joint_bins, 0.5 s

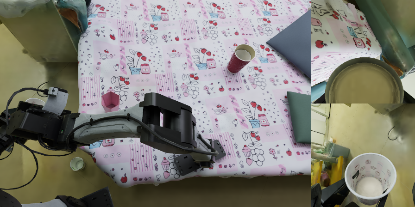R joints 64 121 89 -3 34 79, 337 237 602, 80 36 -49, -16 -66 -74, 97. L joints 31 95 44 -4 55 -100, 362 285 544, 70 -54 -47, 71 55 44, 59. Camera 5 19 1161, 35 -23 -91, -39 -92 8

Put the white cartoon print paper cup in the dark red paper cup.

122 144 144 128 123 122 253 128 128 128 128 128 128 149
